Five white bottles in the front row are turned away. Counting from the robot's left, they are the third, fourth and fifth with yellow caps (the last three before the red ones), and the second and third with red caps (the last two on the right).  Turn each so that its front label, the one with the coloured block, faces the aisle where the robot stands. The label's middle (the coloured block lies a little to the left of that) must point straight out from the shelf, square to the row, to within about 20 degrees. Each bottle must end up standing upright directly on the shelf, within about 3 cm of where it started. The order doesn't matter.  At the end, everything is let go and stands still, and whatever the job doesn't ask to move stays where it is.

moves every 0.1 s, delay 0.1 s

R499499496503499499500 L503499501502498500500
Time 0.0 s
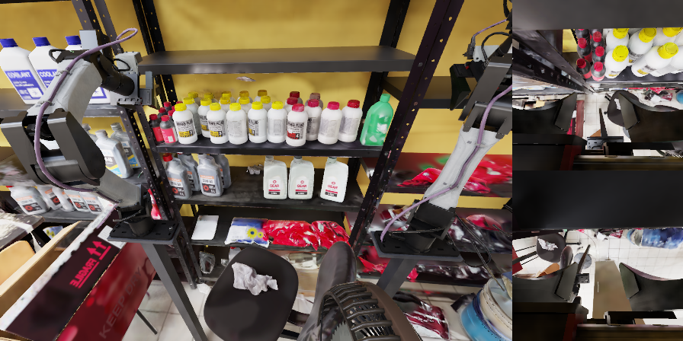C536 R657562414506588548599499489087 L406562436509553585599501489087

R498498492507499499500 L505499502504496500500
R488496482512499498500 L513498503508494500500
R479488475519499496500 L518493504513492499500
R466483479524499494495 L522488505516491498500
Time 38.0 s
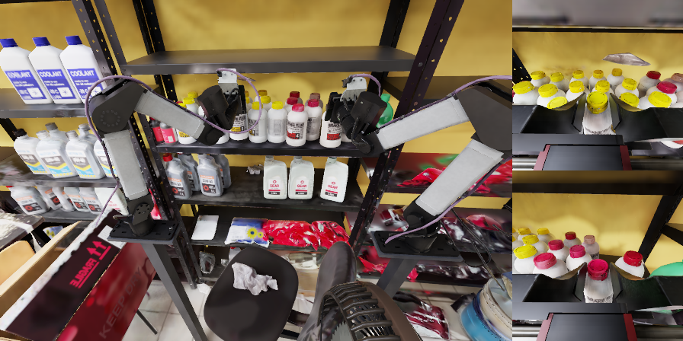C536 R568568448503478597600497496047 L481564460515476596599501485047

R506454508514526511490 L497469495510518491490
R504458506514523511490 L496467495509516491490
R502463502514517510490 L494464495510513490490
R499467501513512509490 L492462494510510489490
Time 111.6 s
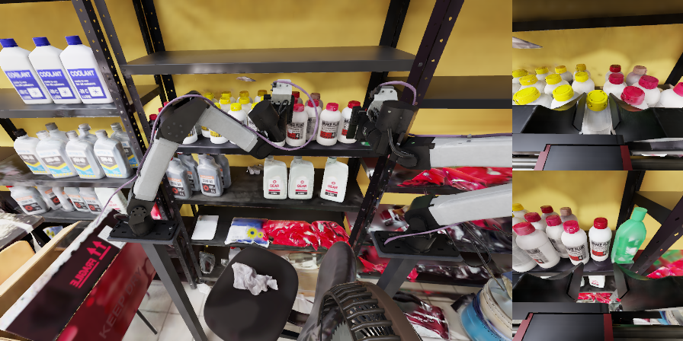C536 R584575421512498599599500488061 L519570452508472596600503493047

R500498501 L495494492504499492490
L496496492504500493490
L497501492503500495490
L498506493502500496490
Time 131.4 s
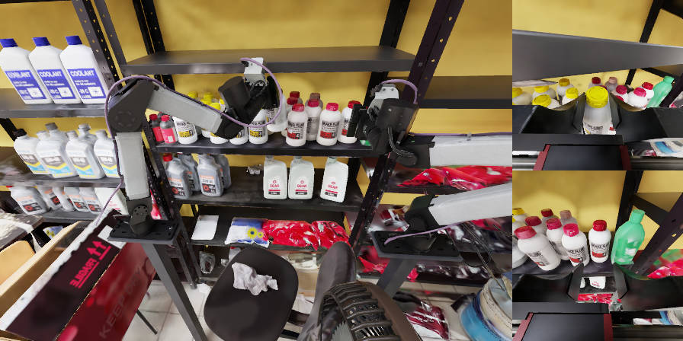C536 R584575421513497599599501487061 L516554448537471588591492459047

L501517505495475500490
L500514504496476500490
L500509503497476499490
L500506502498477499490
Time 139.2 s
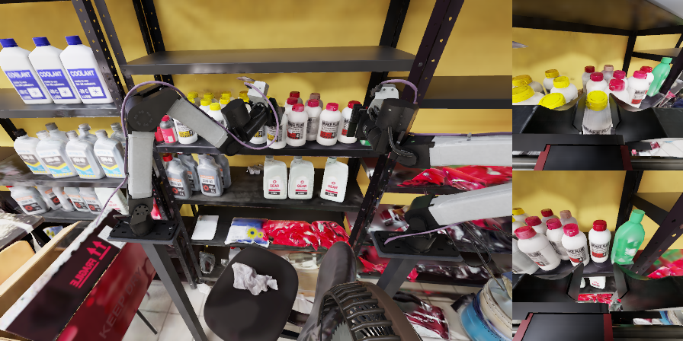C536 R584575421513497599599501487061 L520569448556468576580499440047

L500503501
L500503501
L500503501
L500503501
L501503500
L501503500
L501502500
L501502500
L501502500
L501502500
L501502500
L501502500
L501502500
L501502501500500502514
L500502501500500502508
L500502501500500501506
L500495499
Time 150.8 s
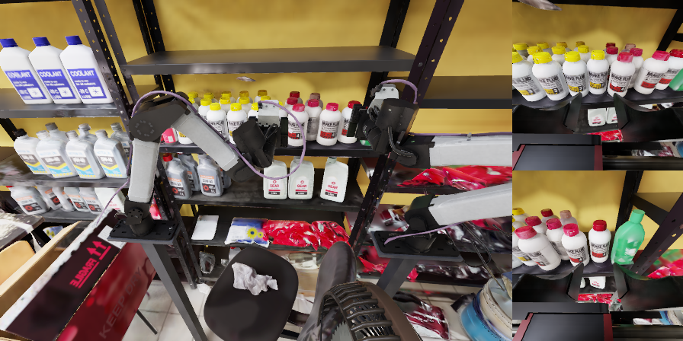C536 R584575421513497599599501487061 L513581426517483597598499482065

L501502500
L501501500
L502501500
hold
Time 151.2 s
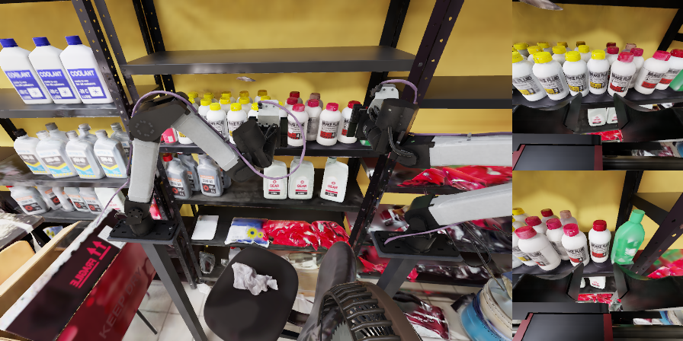C536 R584575421513497599599501487061 L513581426517483597598499482065

L501501500
hold
hold
hold
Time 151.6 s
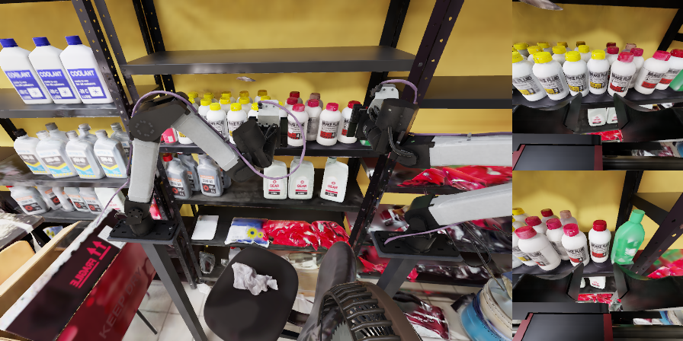C536 R584575421513497599599501487061 L513581426517483597598499482065

hold
hold
hold
hold
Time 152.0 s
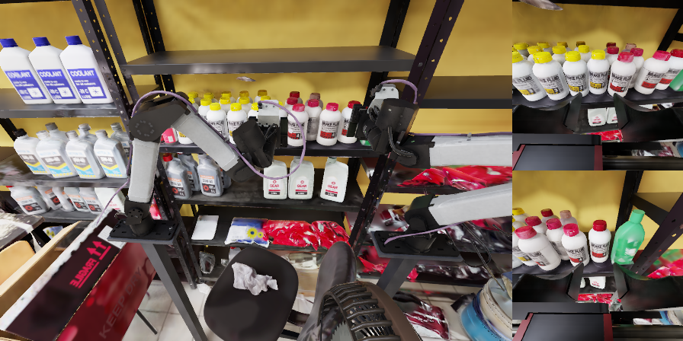C536 R584575421513497599599501487061 L513581426517483597598499482065

done
